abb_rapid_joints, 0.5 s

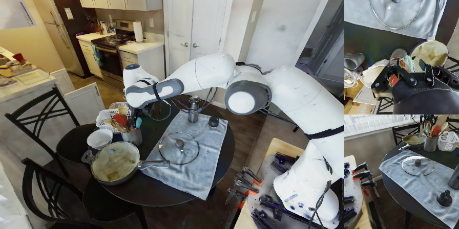R joints 12 57 3 -57 -1 121 -12, 784 201 230, 9 4 -100, -46 89 0, 69. Camera 196 554 824, 51 -58 -63, -76 -65 -2
MoveAbsJ [12.3,57.2,3.0,-57.4,-1.1,120.9,-12.5], vmax, fine, tool0;
g_MoveTo 69.4;

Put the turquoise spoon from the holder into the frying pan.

MoveAbsJ [12.3,57.2,2.9,-57.3,-1.1,120.9,-12.5], vmax, fine, tool0;
g_MoveTo 29.6;
